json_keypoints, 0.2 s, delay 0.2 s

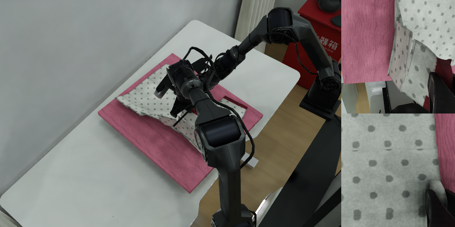R 395 -155 93, 40 -11 -91, -18 -98 5, 12. L 312 51 270, -3 -22 -97, -4 -97 22, 11. Camera -43 617 1222, 34 -44 -83, -80 -60 -1
{"right": {"points": [346.8, -141.3, 202.5, 397.4, -139.5, 92.5, 391.9, -170.6, 94.0]}, "left": {"points": [315.4, 77.7, 386.8, 311.4, 35.8, 273.3, 312.5, 66.5, 266.4]}}

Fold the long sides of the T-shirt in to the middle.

{"right": {"points": [346.7, -141.3, 202.5, 396.3, -145.3, 92.9, 392.7, -164.9, 93.8]}, "left": {"points": [305.7, 40.9, 365.2, 301.5, -9.3, 255.8, 302.1, 9.5, 249.0]}}
